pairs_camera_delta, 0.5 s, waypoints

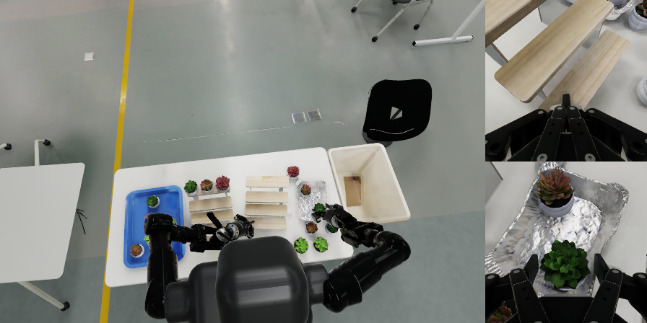R 380 229 1312, -20 -14 97, 93 -34 15, 71. L 44 294 1280, 53 -3 85, 59 73 -35, 0. Camera 1356, -1 -41 -91

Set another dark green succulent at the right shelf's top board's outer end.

R: position x=+0 y=+0 z=+2 grip=-20 | L: position x=+1 y=+0 z=+0 rotation rx=-0.1 ry=-0.1 rz=+0.1
